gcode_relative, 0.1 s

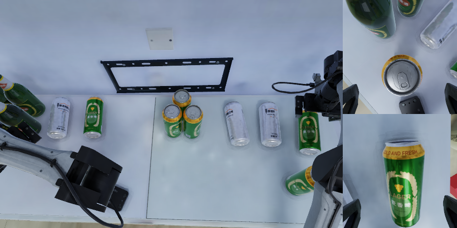R 484 -294 107, 4 -15 -99, 15 -98 15, 98. L 12 514 205, 13 38 -91, 94 -33 0, 98. Camera -1 3 787, 42 21 -88, 37 -93 -5

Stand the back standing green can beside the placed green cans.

T1 G91 G1 X1.1 Y-1.2 Z-6.3 A0.0 B0.0 C0.0 S98.0
T2 G91 G1 X0.0 Y0.0 Z0.0 A0.0 B0.0 C0.0 S98.2
